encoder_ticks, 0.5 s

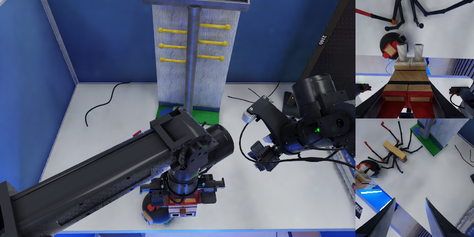R joints 10 75 79 -64 -12 -26, 308 -205 232, 39 31 -87, 65 -76 2, 57. L joints -60 119 117 -89 -1 -59, 211 -21 162, 0 -1 -100, 2 -100 1, 63. Camera -2 2 703, 65 -3 -76, -3 -100 1
2164,2901,2949,1324,1907,1752,57,1371,3398,3380,1036,2031,1372,63

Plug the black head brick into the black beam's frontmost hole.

2217,3052,3065,1321,1872,1653,57,1429,3283,3282,1021,2026,1407,22
